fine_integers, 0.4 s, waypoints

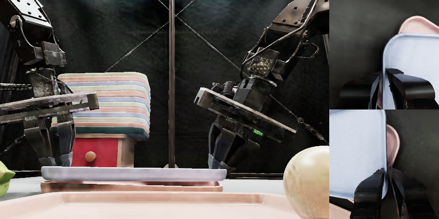R 32 -62 30, 35 42 -84, 22 -90 -36, 5. L 30 178 32, 23 -22 -95, 24 -93 28, 5. Camera -310 15 36, 97 1 26, 0 -100 1
3182,-6154,2956,-26626,-2039,-5512,486,3030,17754,3186,28401,3968,2936,479

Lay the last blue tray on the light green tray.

2919,-4163,18122,-26656,-1001,-5775,0,4363,19732,17892,28522,3116,2795,0
